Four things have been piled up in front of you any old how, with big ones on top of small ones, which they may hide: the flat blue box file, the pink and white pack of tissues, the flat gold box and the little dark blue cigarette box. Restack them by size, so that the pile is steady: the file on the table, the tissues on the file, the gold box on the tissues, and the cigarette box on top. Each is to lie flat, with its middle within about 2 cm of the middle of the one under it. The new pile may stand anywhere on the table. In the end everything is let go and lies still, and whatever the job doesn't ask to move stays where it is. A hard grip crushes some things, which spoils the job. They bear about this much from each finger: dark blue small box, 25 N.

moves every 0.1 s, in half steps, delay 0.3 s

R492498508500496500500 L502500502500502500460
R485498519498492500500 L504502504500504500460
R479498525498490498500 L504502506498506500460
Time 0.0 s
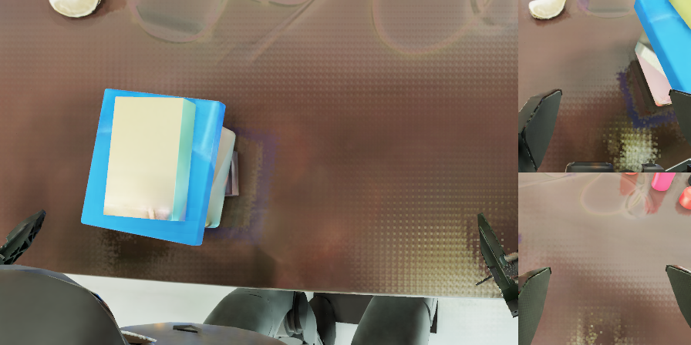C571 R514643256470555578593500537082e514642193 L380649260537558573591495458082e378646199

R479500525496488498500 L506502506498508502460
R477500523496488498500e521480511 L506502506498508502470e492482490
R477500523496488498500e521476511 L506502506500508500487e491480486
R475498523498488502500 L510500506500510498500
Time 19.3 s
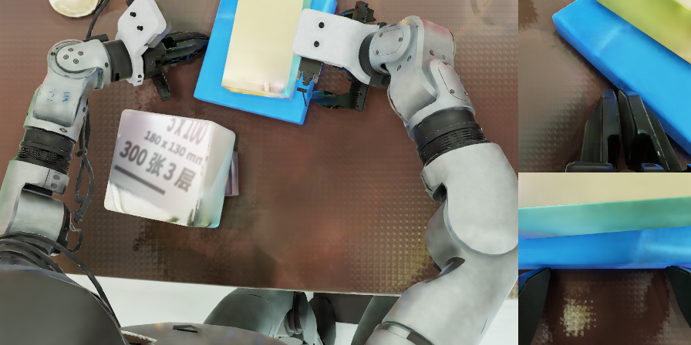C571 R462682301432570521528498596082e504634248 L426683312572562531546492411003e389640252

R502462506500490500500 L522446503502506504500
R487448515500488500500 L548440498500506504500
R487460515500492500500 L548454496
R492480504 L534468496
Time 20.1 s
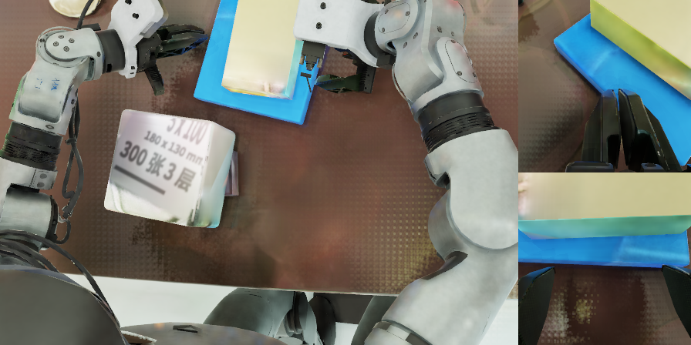C571 R464675302432572517523499597076e504630251 L429676311569566530546492411003e387637253

R494490504502496500500 L520482501
R494490502 L518484501
R494490502 L518482501
R494490502 L520484501
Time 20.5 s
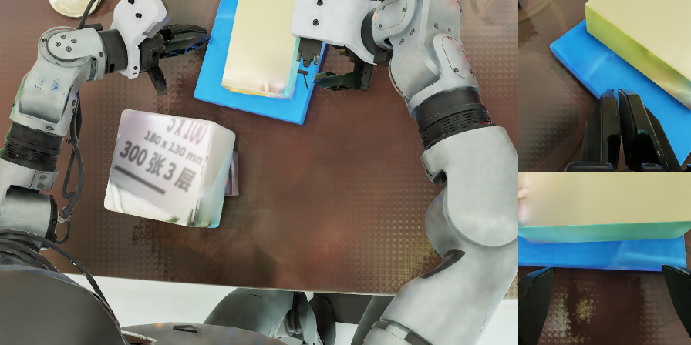C571 R463674303432572517523499597076e504629251 L430675311569566530546492412003e387637253

R494490502 L520484501502504500500
R494490502 L520484501
R494492502500496500500 L522482501
R492492502 L522482501504506500500
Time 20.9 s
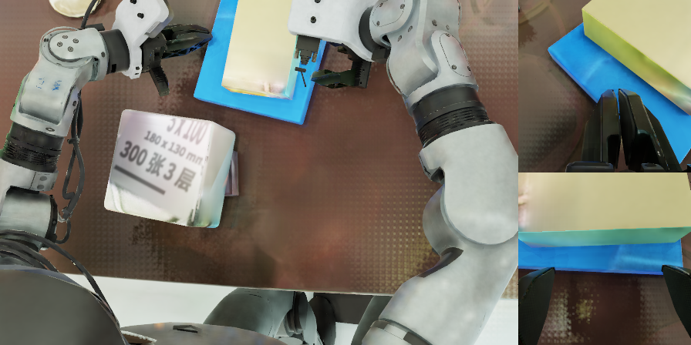C571 R463673304432571517523499597076e503629252 L430674310569566530546492412003e387637253

R494492502 L522482501504506500500
R496494502 L518484501504504500500
R498496500 L516486501
R498496500 L516486501504506500500
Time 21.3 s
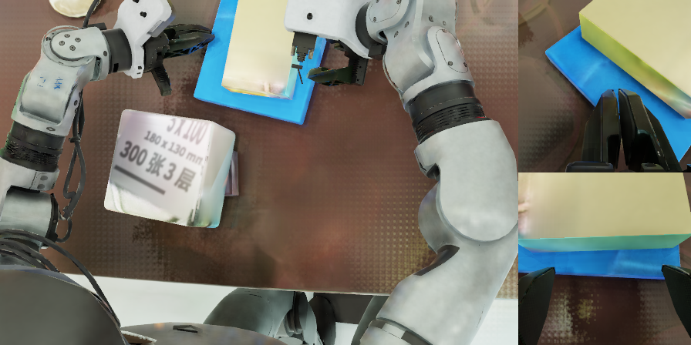C571 R462673304432571516522499598076e502628252 L432674310569567529546492412003e387637253

R498496500 L514488501
R498496500 L514488503
R498496500 L510492502
L506494500
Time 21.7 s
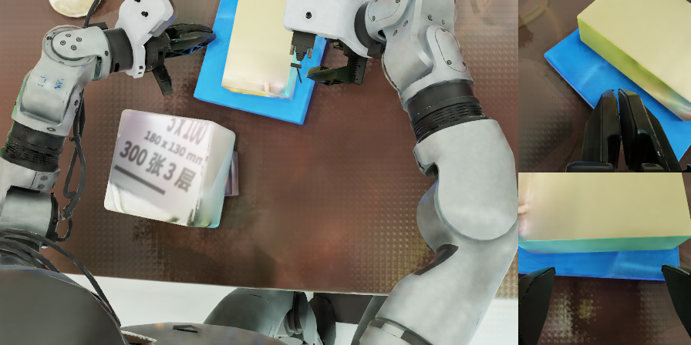C571 R462672304432571516522499598076e502628252 L432673310569566530546492412003e388637254

L502498500
hold
hold
hold
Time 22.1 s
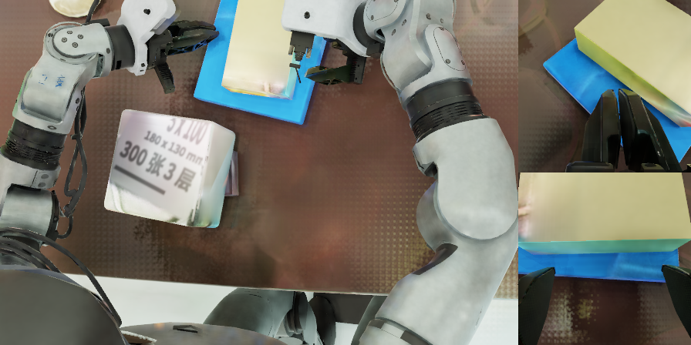C571 R461672304432571516521499598076e502628252 L434672310569566529544493411003e388637254

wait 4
R496504500 L500506498
R492508500 L500510498500498500500
R484516503 L508518496
R480522503 L516524493
R482522505 L518520493
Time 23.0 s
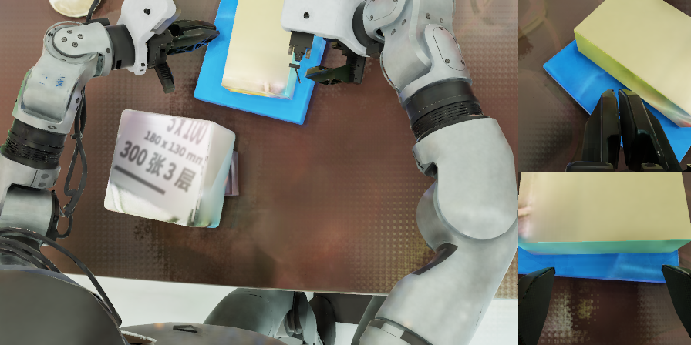C571 R461672304431571515521499598076e501628253 L434672310569566529544493410003e388637254

R486516505500500500500 L516514495
R486510505 L516510495
R484502503500498502500 L520504493498502500500
R482498501 L518500491498502498500
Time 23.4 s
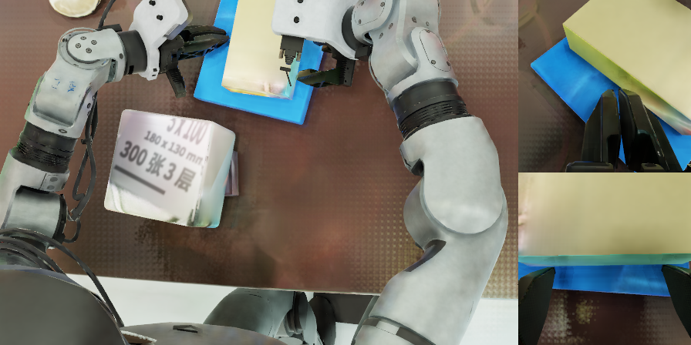C571 R458675304431571515520499598076e499629253 L436675310569566530545493411003e389639254

R482496499500496504500 L520498489498504496500
R478494497502496504500 L522496489498506494500
R476492497502496506500 L524496489498508494500
R472490497502494506500 L527494487498508492500
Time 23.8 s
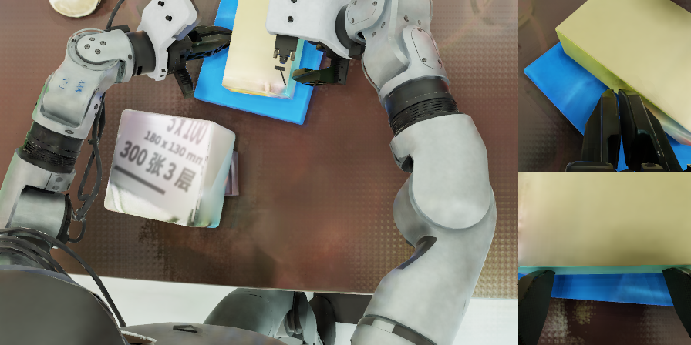C571 R456675305431571515520499598076e497629254 L438676310569566530545493411003e390639254

R474492497502494508500 L527494487498508492500
R476492497502494508500 L525494487500508494500
R476490497502494506500 L523494487500508494500
R476472497502496506500 L523474487500508494500
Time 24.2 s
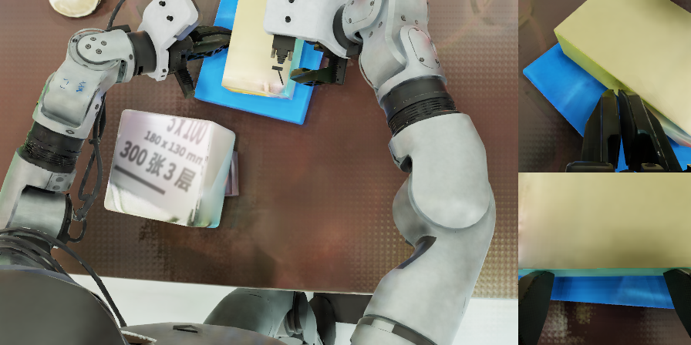C571 R456675305431571515520499598076e497629254 L438676310569566530545493411003e390639254

R476452497502494506500 L523456487500508492500
R472456497502494508500 L525458487498508492500
R472470497500494510500 L526474489498508490500
R474484497500496508500 L525488487498508492500
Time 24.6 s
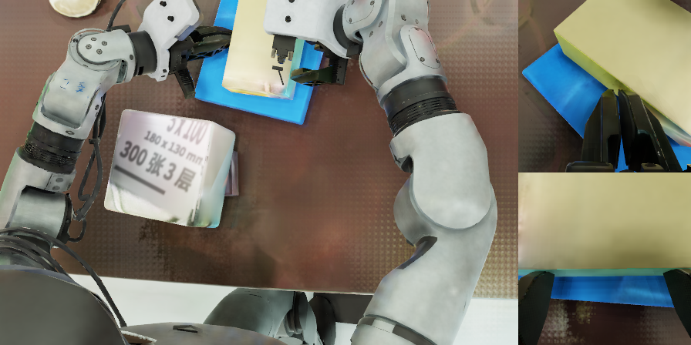C571 R456673305432572515519498598076e498629254 L438674309568567530545494411003e390639254

R474486497502496508500 L526488489500508490500
R474486499502496508500 L524488489500508490500
R474484499502494508500 L526488489500508490500
R476486497502494508500 L526488489500508492500
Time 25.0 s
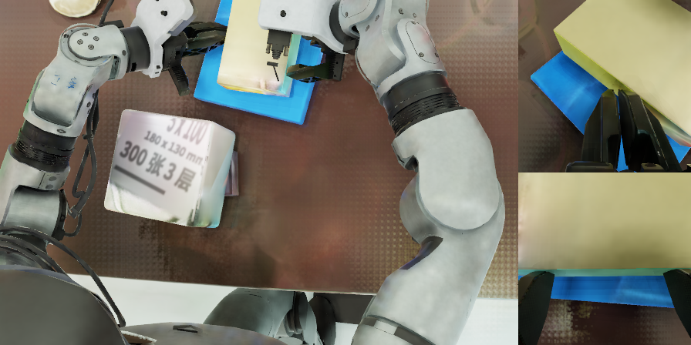C571 R456671305432572514519499598076e499628254 L438672309568567530545494411003e390638255

R476486499502496508500 L523490487500508492500
R474488497502494508500 L523490487498508492500
R474488497502494508500 L524490489498508492500
R465468486502494508500 L513470475498506492500
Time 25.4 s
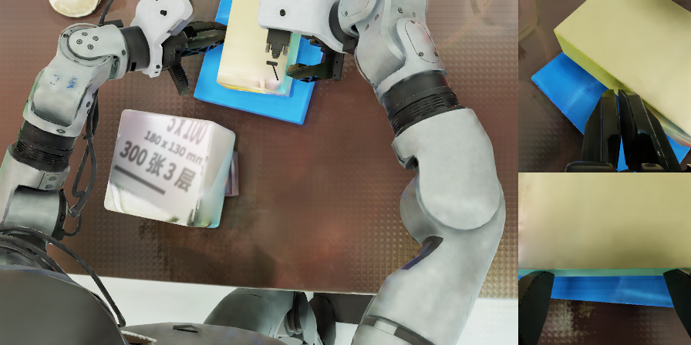C571 R456671305432572514519499598076e499627254 L438672309568567530545494411003e390638255

R457448476502492508500 L500450464498506490500
R448432466502490510500 L494436454500506490500
R446432464500490508500 L492436452498504490500
R448432464500492508500 L492436454498504492500
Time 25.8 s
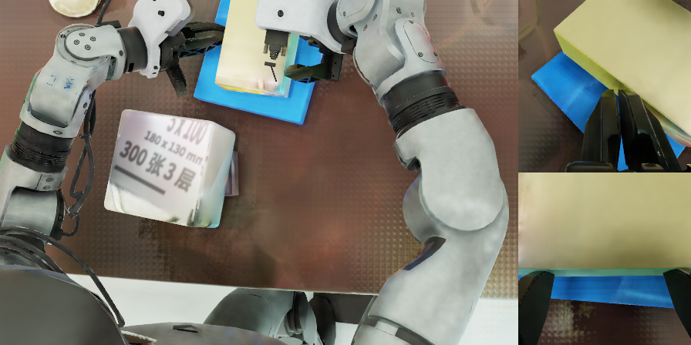C571 R454668303431571514518498598076e500626254 L436668308568567530546493411003e388637254

R450432464500492508500 L490436454498502492500
R448438456500492508500 L486442447498502492500
R446442450500490508500 L481446441498502492500
R452456456502492508500 L488462447500504492500
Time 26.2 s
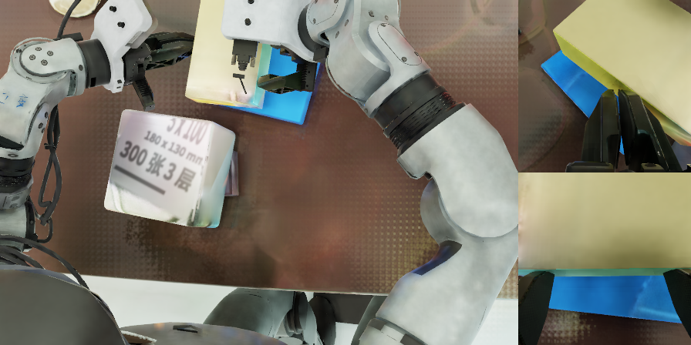C571 R449658298431571512516498599076e503623254 L431658302568566532548493412003e381634250

R462468466502494508500 L494474456500506492500
R467476469502494508500 L498482462500506492500
R467476471502494508500 L498482462500506492500
R469480473500494506500 L500486466498504492500
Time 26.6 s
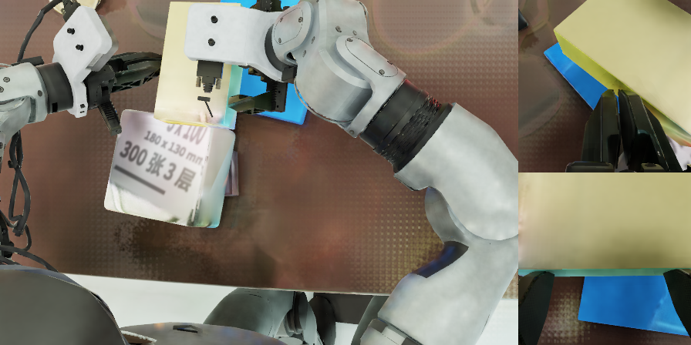C571 R444652292430571510513499599076e504620254 L426652295567566534550493414003e376632246

R469484473500494506500 L498490466498504494500
R469488473502496508500 L496494464500504494500
R469488471502494508500e490520500 L494496462500504494500
R469488471502496508500 L494496462500504494500
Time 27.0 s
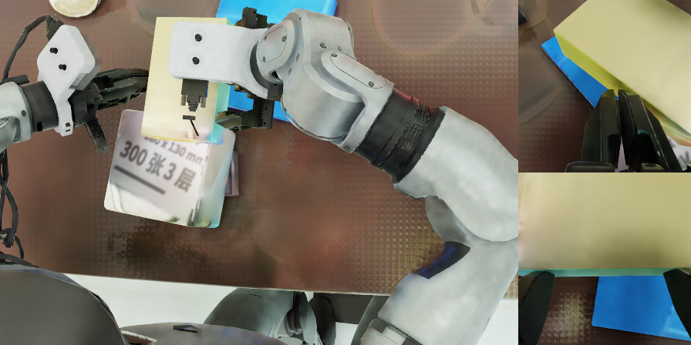C571 R441650287430571509512499599076e504621254 L423651290567565534551492414003e373632241

R469488473502496508500 L494492464500504494500
R471490473502496508500 L494494462500504494500e482492465
R471492471502496508500 L492494462500504496500e482492463
R471492471502496506500 L494494464500504494500
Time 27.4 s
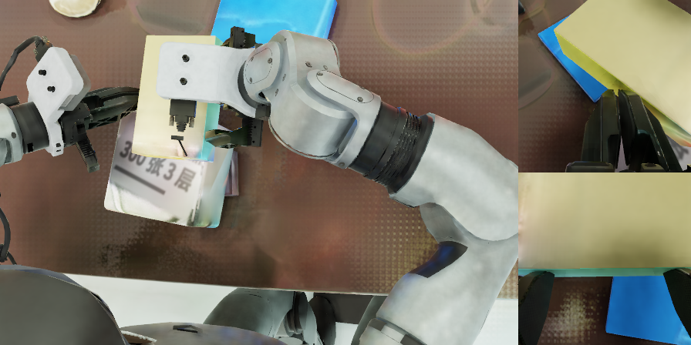C571 R438650283430571508511499599076e503623254 L420651286567565535552492415003e371632237

R477492483502498506500 L501492476500506494500
R479494481500498506500 L501494474500506494500
R475496477500496508500 L499498468500506496500
R473498473500496508500 L494502464
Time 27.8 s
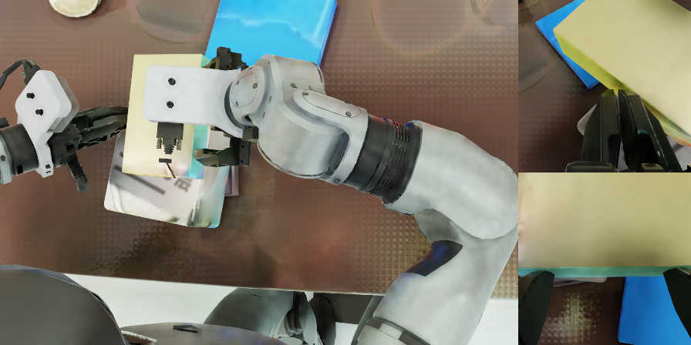C571 R435650279429570508509498600076e502624254 L417651281567565536554492416003e368632230

R473496475502496508500 L494500466
R475494477502498506500 L495498468500504496500
R475494479500498506500 L497498470
R477494481500498506500 L497500472
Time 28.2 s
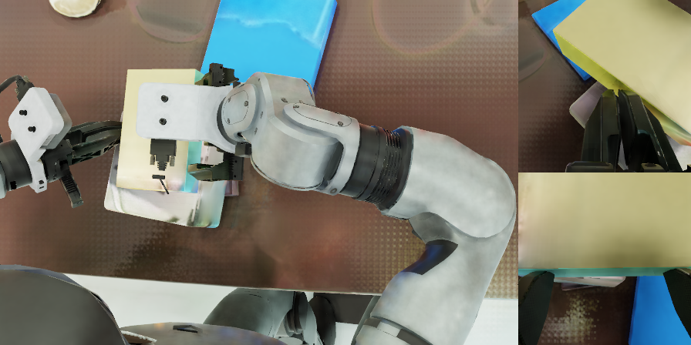C571 R432651274429570507508498600076e500626254 L414652277567565536554492416003e367633225

R479496481500498508500 L499502474500504496500
R479496483500498508500 L499502476
R481494489500498508500 L501500482
R484494491500498508500 L503502482
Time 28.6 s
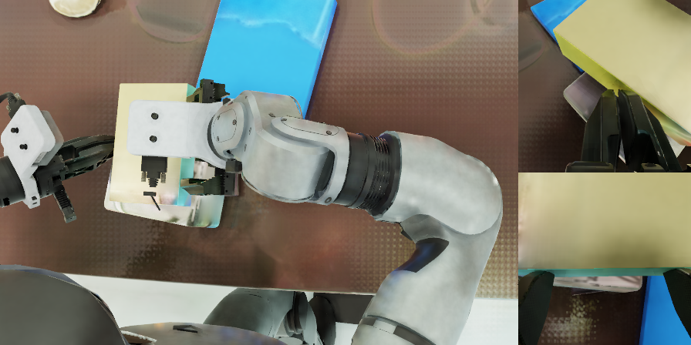C571 R430652271429570506507498600076e498628254 L412652273567564538555492417003e367634220

R483496489500498508500e500498500 L503504480498504496500
R481498487500498506500e500498500 L501506478496504496500e497494476
R479498487500496506500 L503506480496504498500e497490478
R481498489500498506500 L503506482
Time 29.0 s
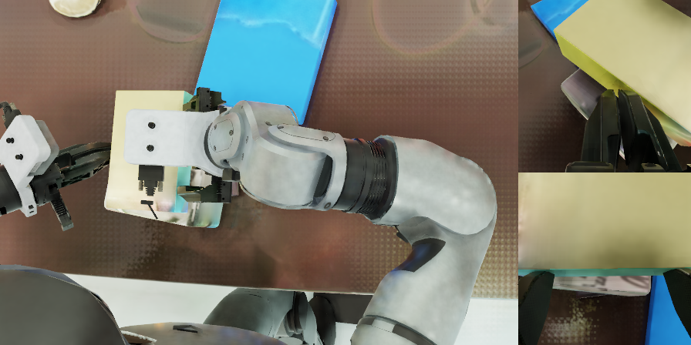C571 R429652270429570506507498600075e498629254 L411652272567564539555493417003e367634218

R484496491500498508500 L503504484
R484496491500498508500 L503504482498504496500
R486496493500498508500 L505504484498504496500
R486496495500498506500e502496500 L505506488
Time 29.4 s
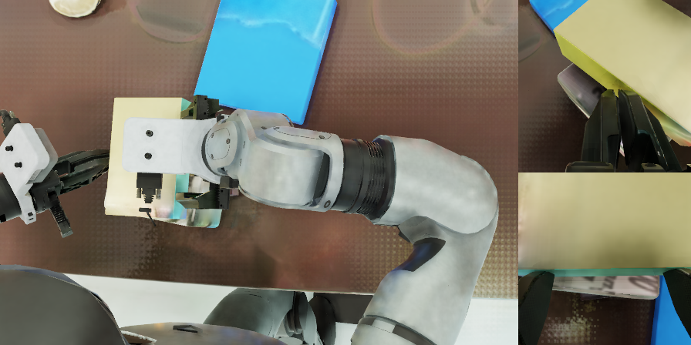C571 R428653268429570506506498600075e498629254 L410653270566564539556493417003e367634215

R486498495500498506500e504494500 L507508488496504498500
R486500493498498508500 L507510488496504498500
R486502495496498508500 L507514488494504498500
R486500495498498508500 L507514488494504498500
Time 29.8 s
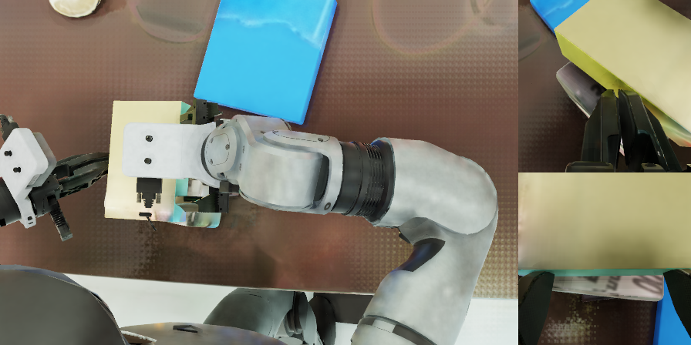C571 R428654268429570507506497600075e498629254 L410653270567563540556493417003e367634213

R486500497498498508500 L505514488496504496500e497490486
R486498495498496508500 L505514488496504496500e497490484
R484498495500496508500 L507512488496504496500
R486500495498498508500 L510508490496504496500
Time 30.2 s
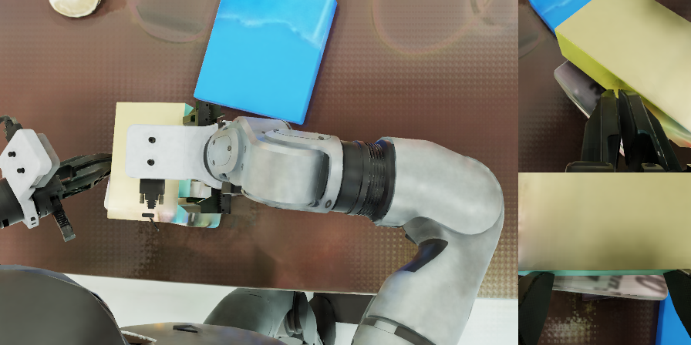C571 R428655267429570506506498600075e499628254 L410655269567563539556493417003e367634212

R488500495498498508500 L507508488496504496500
R488496495498498508500 L507506488496504496500
R488494495498498506500 L507506488496504496500
R486494495498498506500 L507504488496504498500
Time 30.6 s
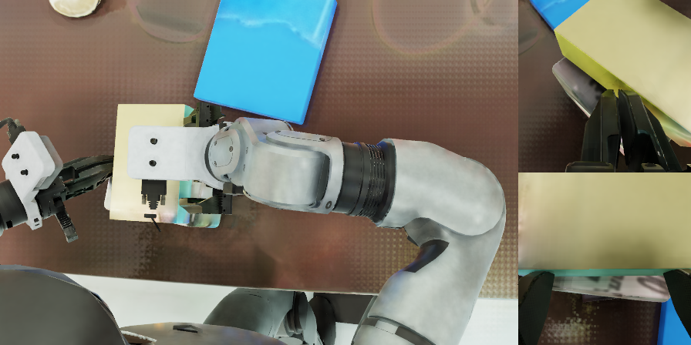C571 R428656267429570506506498600075e499629254 L410656269566563540556493418003e367634211

R488494495498498506500 L507504488496504498500
R488494497500498506500 L507504488494504498500
R486494497500498506500 L507504488494504498500
R486494495498498506500 L507504488494504496500
R488494495498498506500 L507504488496504496500
R488494497498498506500 L510502490496506496500
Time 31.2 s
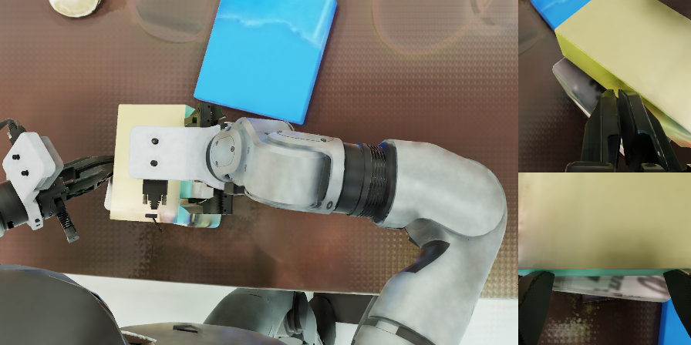C571 R428656267429570506506498600075e499629253 L410656269566563540556493418003e367634211

R488494497500498506500 L508502490496506496500
R500496498498500504500 L496502492496502498500
R512498499 L484502497496500500500
R522498499498502502500 L474500499498498502500
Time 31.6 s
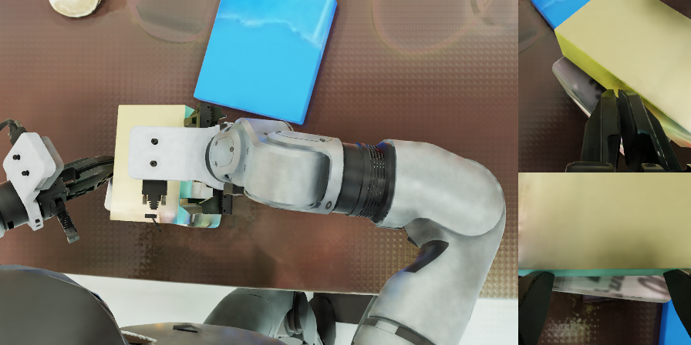C571 R428656267429570506506498600075e499629253 L410657269566563540557493418003e367634211

R520500501 L474502505498494504500
R522502497498506498494 L468502509500500506500
R526504495498508496494 L468502507500506506500
R528504493498508496500 L464502510500508506500
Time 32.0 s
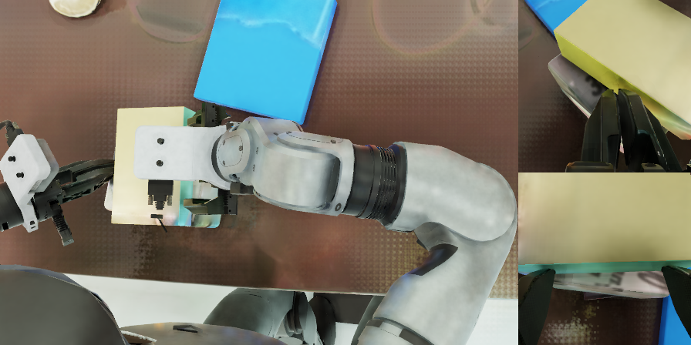C571 R430655267427569506506497600075e502629252 L408656268568563538555491417003e367633210

R522502495498506498500 L472504505500506504500
R518508495498506498500 L476512505500506504500
R516512497498508498500 L480516505498508504500
R516516497498508498500 L480518505498508504500
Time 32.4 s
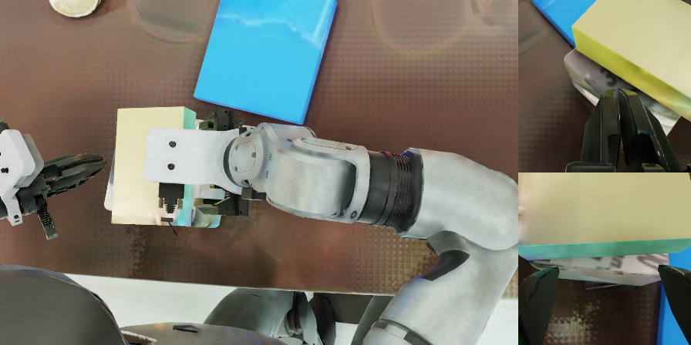C571 R433655266428569508508498600070e504629251 L404655270569563535550493414003e366631210

R514514497498508498500 L480518505498508504500
R512514497498508498500 L480518503500506504500
R512512497498508496500e510498494 L482516503500506504500
R512512497498506496500e512496493 L484514503498506504500
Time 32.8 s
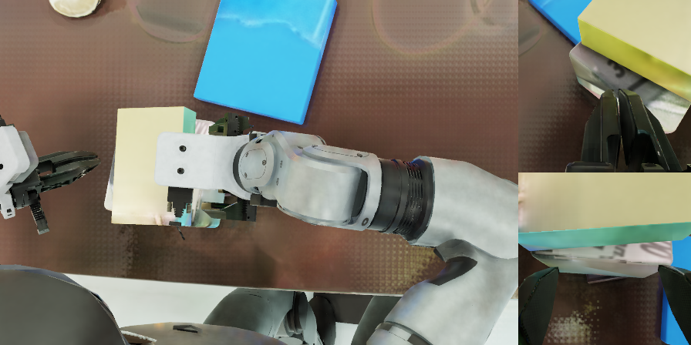C571 R435657265429570509511498599070e505630249 L402657270570563532545494411003e366631211

R510512494 L486512503498504504500
R504512496498504500500 L488514501498504504500
R504516496 L490514500
R504516496 L492512502498502504500
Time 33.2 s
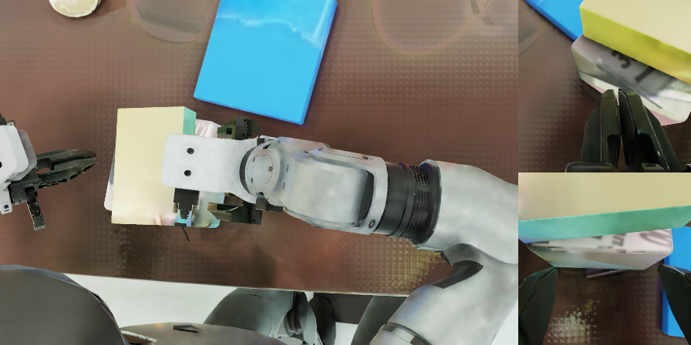C571 R436658265430570512514497599070e507630248 L400659271572564528540495409003e366631212

R504514496498504498500 L492512500
R504514498 L492512500498502504500
R504514498 L492514500
R504516496 L492514500498502502500
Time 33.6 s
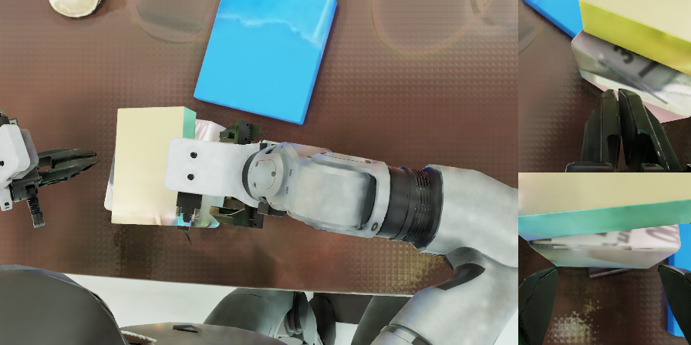C571 R436659265430570512515498599070e507631248 L400660271572564527538496407003e366631213

R504516498498504498500 L492512500
R502514498 L492512500498502502500
R502514498 L494512500
R504514498 L494512500498502504500
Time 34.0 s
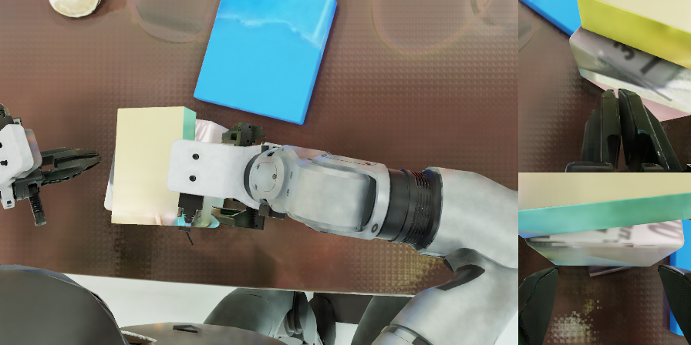C571 R436661264430570513516498599070e507632247 L400661272572564525536496407003e366631214

R504514498498504498500 L494512500e496488502
R504510498 L494510500
R504508498e502496500 L494508500
R504508498 L496504500
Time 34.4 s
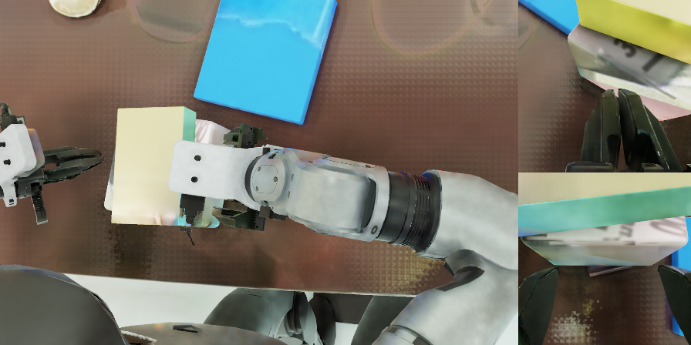C571 R436662264430570514517498599070e507633247 L400662272573565523533497406003e366631214

R502508496 L494504500
R504508498 L494504500
R504506500 L494502500
R504504500 L496502500
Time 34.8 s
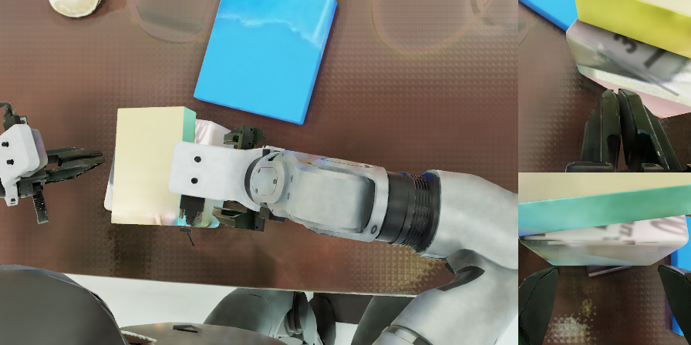C571 R436662264431571514518497598070e507632247 L400663272572565523533497406003e366630214

R504504500
hold
hold
hold
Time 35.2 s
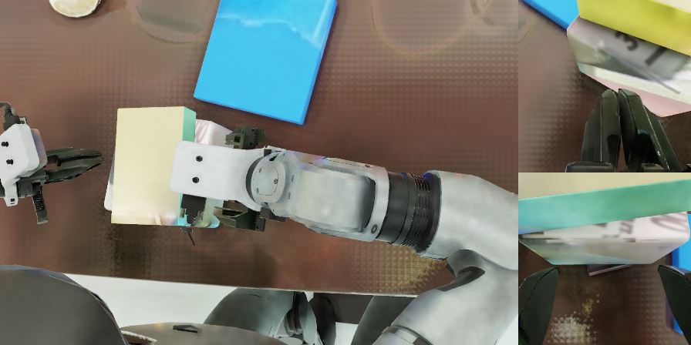C571 R436663264431571515518498598070e507632247 L399663272572566523533496406003e366630214

hold
R492506502 L506508498
R484514503 L514514497
R480518503 L520518495
R484512505 L516516495
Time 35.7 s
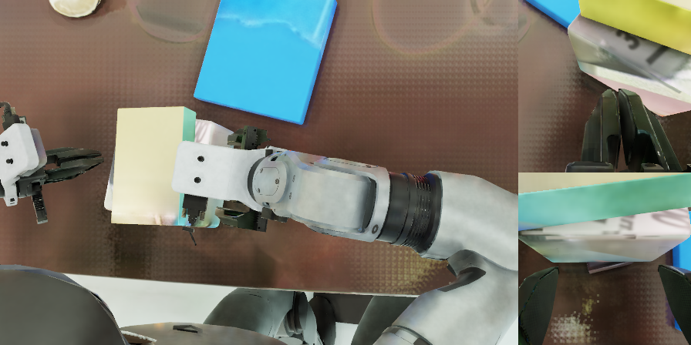C571 R436664264431571514519499598070e507633247 L399664272571566523534496406003e366630214

R484508505 L516510495
R482504505 L518506495
R484502505 L516504495
R488494505 L514502495500504498500
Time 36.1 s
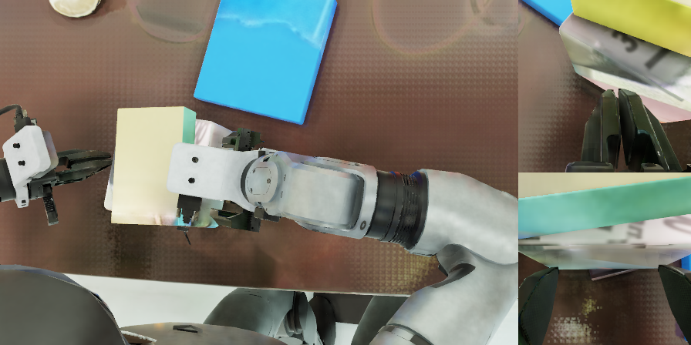C571 R434666264431571513518499598070e505634247 L402666271572566523534496406003e366631214

R486490505504498504500 L514500493
R484484503504498506500 L516498493500506496500
R482482503504496508500 L516498491500506494500
R482482503504496508500 L516498491500506494500
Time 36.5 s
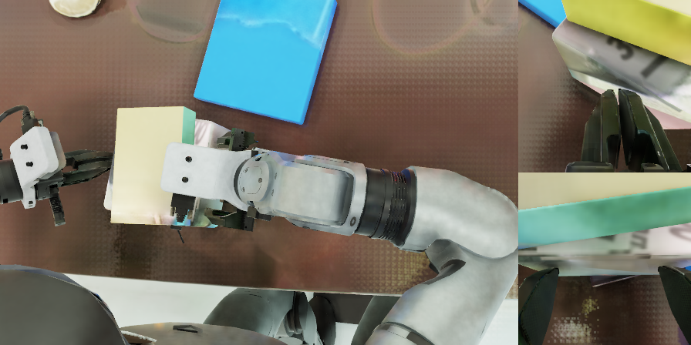C571 R432667264432572513519499598070e503635248 L403666271571566523534496406003e366631214

R484482503504498508500 L514498491500506496500
R484482503504498508500 L514498491500506496500
R484462503504498508500 L514478491500506496500
R484444503506498508500 L514458491500506496500
